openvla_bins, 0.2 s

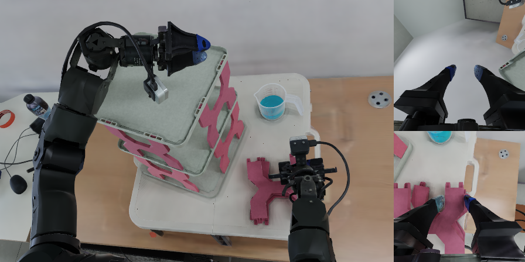R 280 91 967, 17 -20 96, 97 -13 -20, 41. L 16 -152 661, 99 -3 12, -11 22 97, 40. Camera 993, -23 -46 -86

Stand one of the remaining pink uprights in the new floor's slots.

122 114 105 129 125 128 0 128 128 128 128 128 128 110
